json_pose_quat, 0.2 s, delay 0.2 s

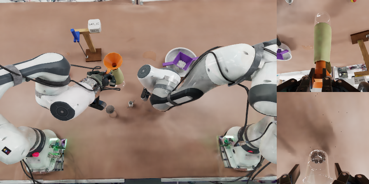R 206 -167 39, -16 -44 -88, 94 -34 0, 69. L 282 148 290, 67 -25 -70, 34 94 -1, 16. Camera -82 9 1055, 33 0 -94, -1 -100 -1
{"right": {"position": [0.206, -0.167, 0.039], "rotation": [0.139, 0.793, 0.558, -0.200], "gripper": 0.069}, "left": {"position": [0.282, 0.148, 0.290], "rotation": [0.380, 0.158, 0.909, -0.071], "gripper": 0.016}}

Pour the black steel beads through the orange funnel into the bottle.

{"right": {"rotation": [0.142, 0.792, 0.561, -0.196], "gripper": 0.029}, "left": {"position": [0.283, 0.149, 0.290], "rotation": [0.380, 0.157, 0.909, -0.070], "gripper": 0.000}}
